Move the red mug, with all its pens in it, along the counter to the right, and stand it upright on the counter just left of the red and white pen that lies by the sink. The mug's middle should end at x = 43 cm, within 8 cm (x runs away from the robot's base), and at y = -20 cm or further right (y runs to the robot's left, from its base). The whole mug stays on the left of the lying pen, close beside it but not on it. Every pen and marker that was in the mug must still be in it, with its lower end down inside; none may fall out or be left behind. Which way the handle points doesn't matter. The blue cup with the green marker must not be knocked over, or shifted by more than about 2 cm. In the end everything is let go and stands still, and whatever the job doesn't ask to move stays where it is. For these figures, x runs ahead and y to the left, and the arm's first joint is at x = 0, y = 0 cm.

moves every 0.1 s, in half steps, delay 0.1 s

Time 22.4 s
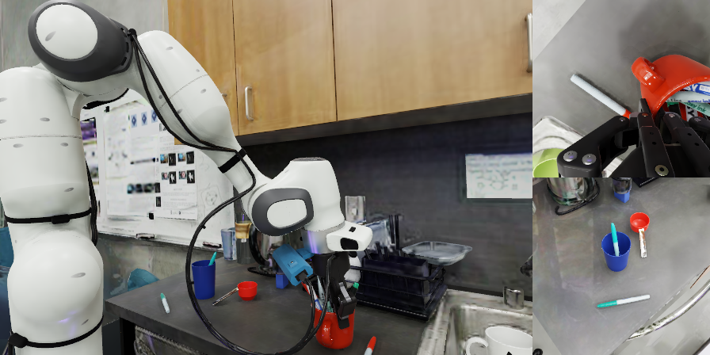C501 R536582403517598513482490598009e432454369

R502508501
R502506501
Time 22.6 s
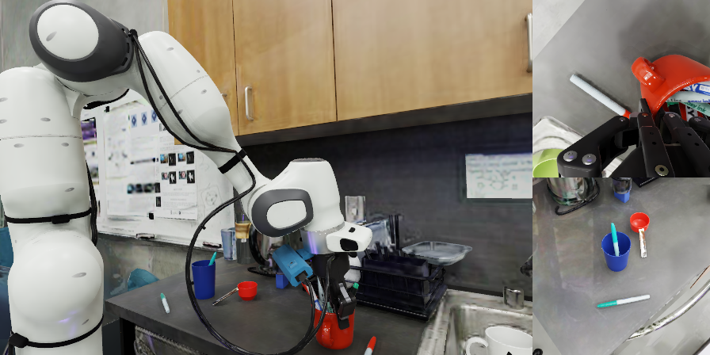C501 R536582403517598513482490598009e432454369

R502506501
R502506501
R502506501
R502506501
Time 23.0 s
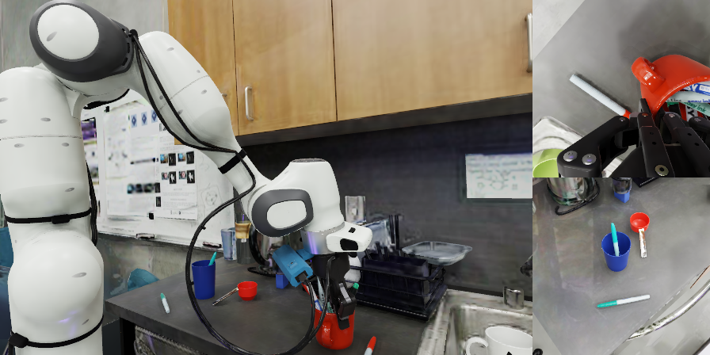C501 R536582403517598513482490598009e432454369

R502506501
R500504500
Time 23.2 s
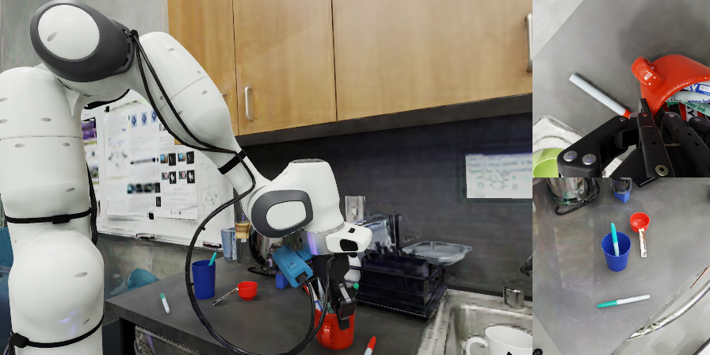C501 R536582404518597513482490598009e433454369

hold
hold
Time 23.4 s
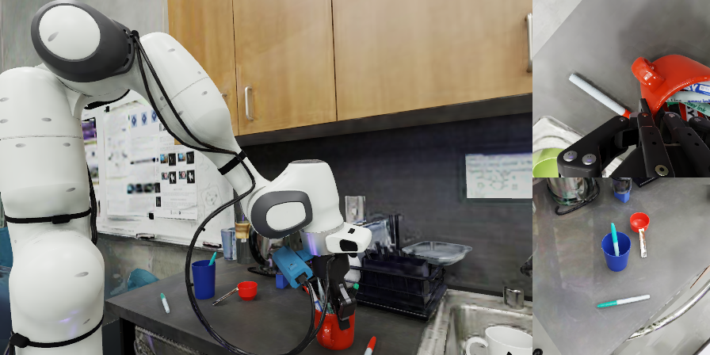C501 R536582404518597514482490598009e433454369

hold
R500504500498500499519
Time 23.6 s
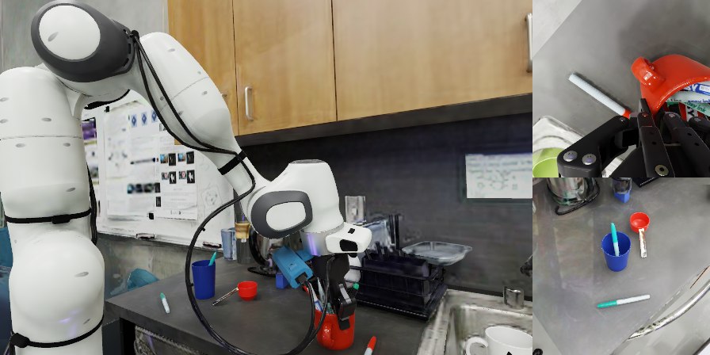C501 R536582404518597514482490598009e433454369

R498504499498500499519
R498504499499500502518
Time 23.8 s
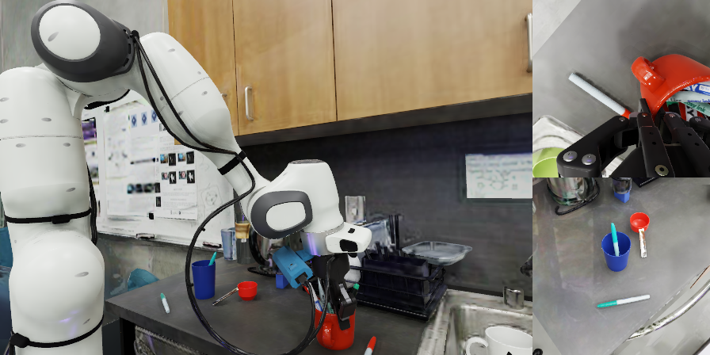C501 R537582404519597514482490598014e433454369

R495506497499500502509
R495506497
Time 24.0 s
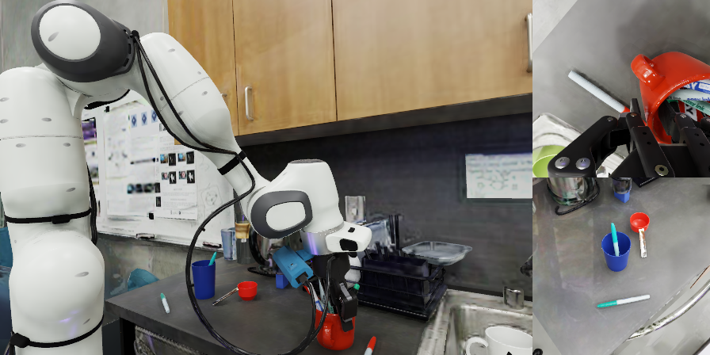C501 R537582404519597514482490598028e433454369

R494506498
R494506498
R494506498
R492506497
R492506497
R492506497
R491492496
R487476494
R481444489
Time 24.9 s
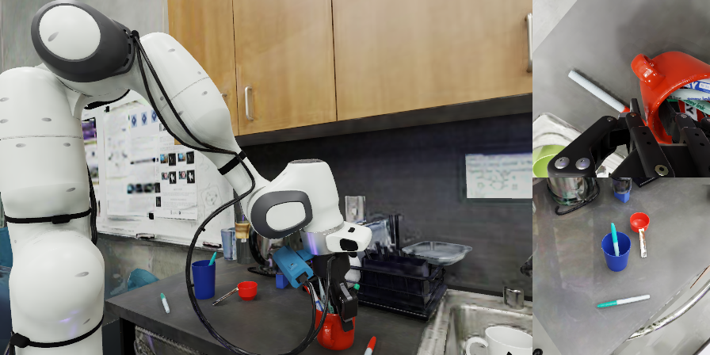C501 R537582404520597514481490598028e432454369

R474416484
R467382477
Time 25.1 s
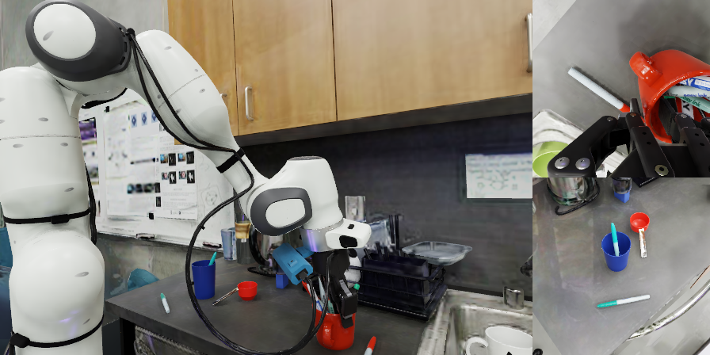C501 R537579404520597514481490598028e431453367

R465360470
R464358468498504503540
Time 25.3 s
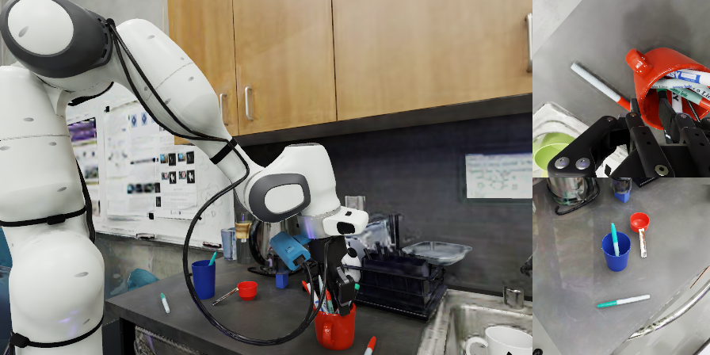C501 R535572404519597515480489597028e425453363

R464364468496504502540
R470408474493504503540
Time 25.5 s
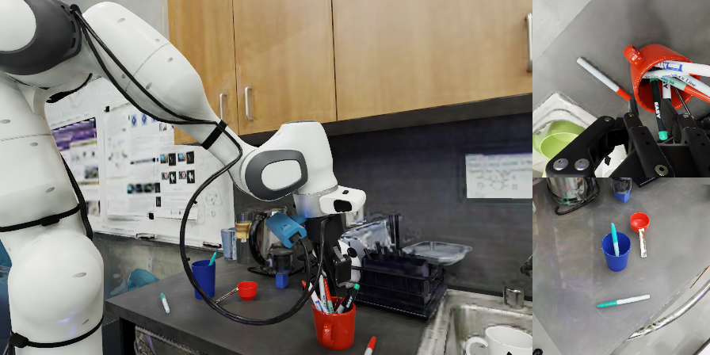C501 R534561403519597516480488597036e418453358

R479450478493506503540
R488484482490506503538
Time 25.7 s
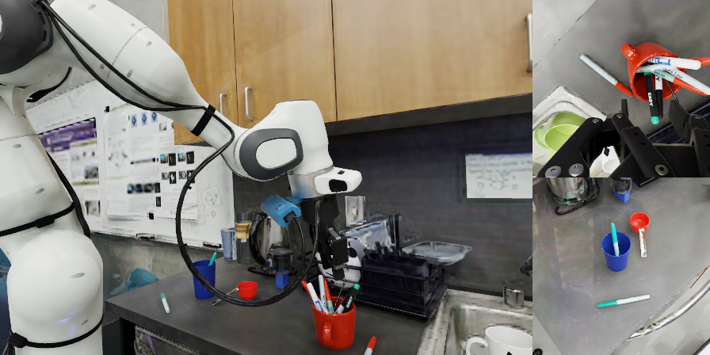C501 R532553402519597517479487597054e413453355

R493500483490506503530
R494506484490504503521
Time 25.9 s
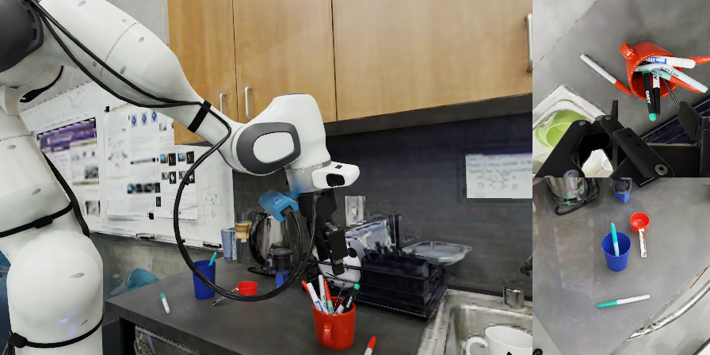C501 R531552402520596518480486597072e411453354

R494504484490504503512
R494504484490504503500
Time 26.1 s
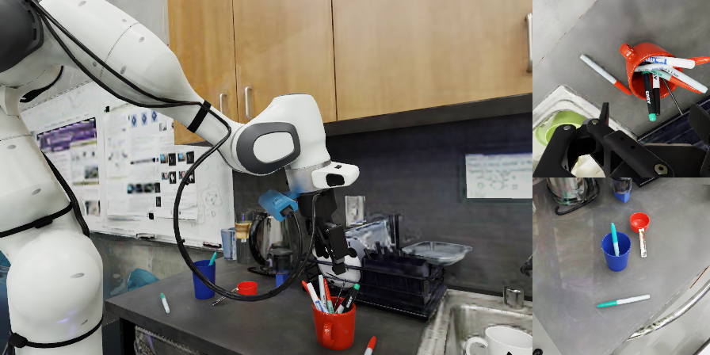C501 R531552402520597517480487597087e411453354

R495504482490504503500
R495504482490504503500
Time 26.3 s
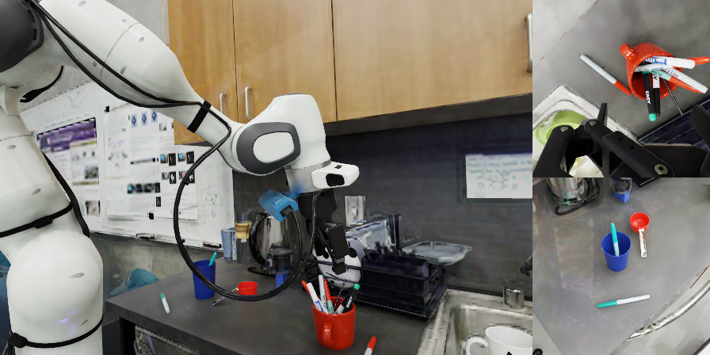C501 R531552402520597517480487597088e411453354

R495504482490504503500
R495504482490504503500
R495504482490504503500
R498504486493504503500
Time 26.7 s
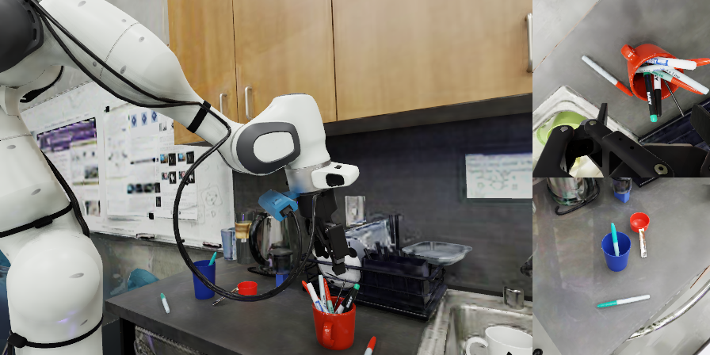C501 R531552401519597516480488597088e411453354

R499502492494504501500
hold
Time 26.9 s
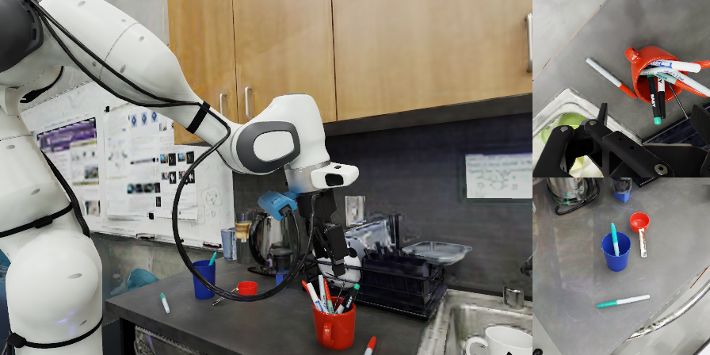C501 R530552400519597514481489598088e411453354

hold
hold
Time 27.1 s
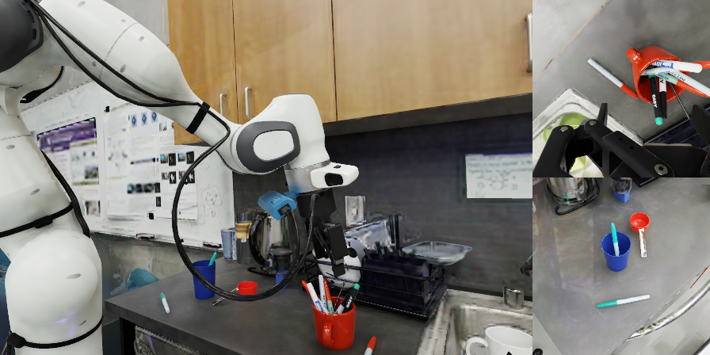C501 R530552400519597514481490598088e410453354

hold
hold
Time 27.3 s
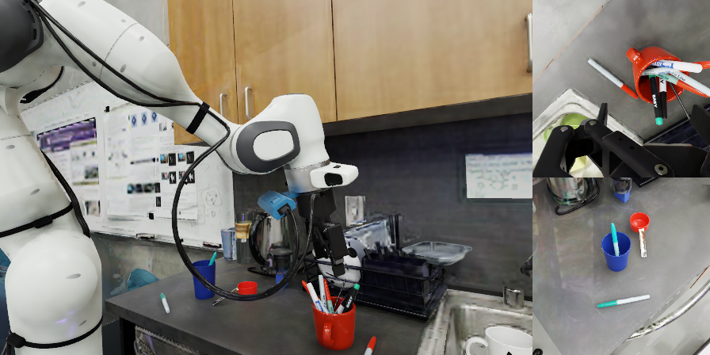C501 R530552400519597513482490598088e410453354

hold
hold
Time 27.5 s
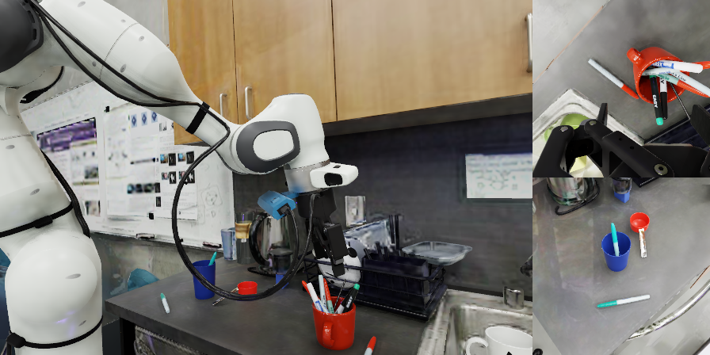C501 R530552399519597513482490598088e410453354

hold
hold
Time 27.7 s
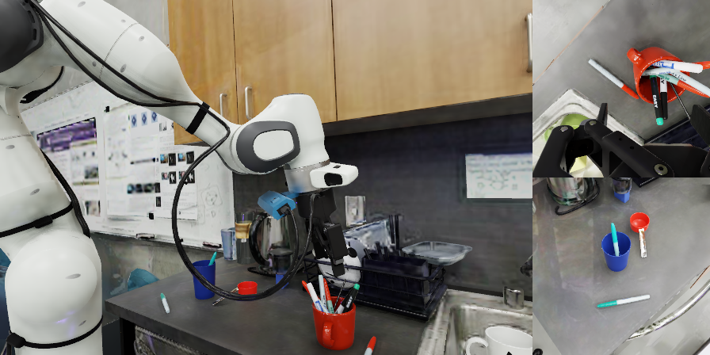C501 R530552399519597513482490598088e410453354

hold
hold
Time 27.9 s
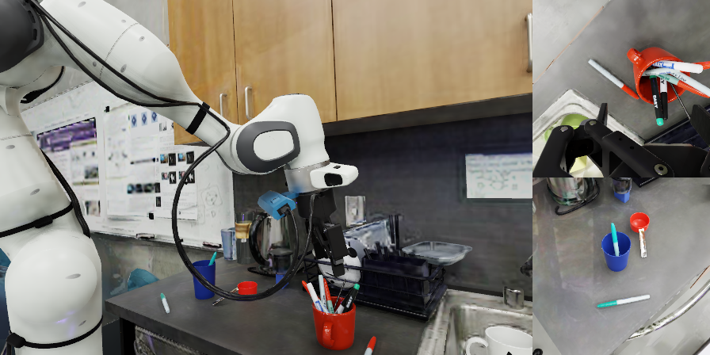C501 R530553399519597513482490598088e411453355

hold
hold
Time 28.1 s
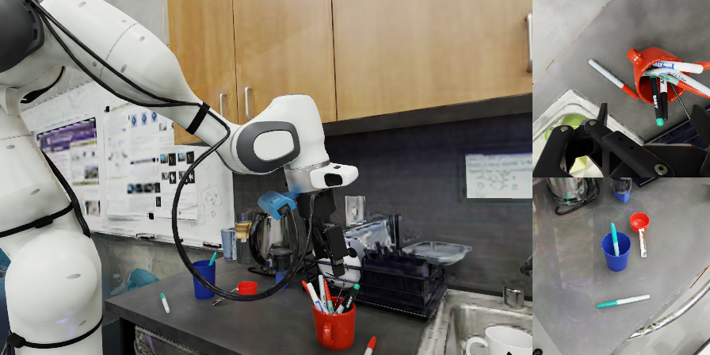C501 R530553399519597513482491598088e411453355

hold
hold
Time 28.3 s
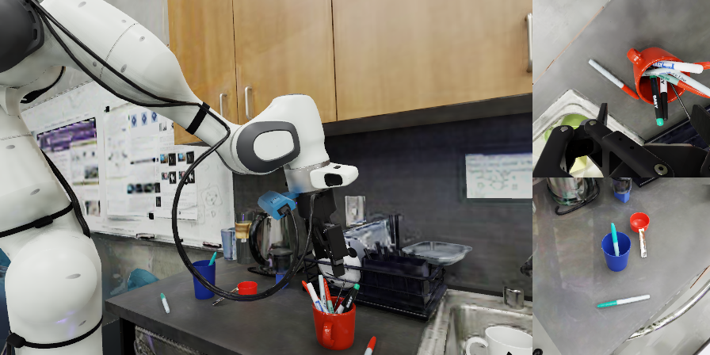C501 R530553399519597513482491598088e411453355

done
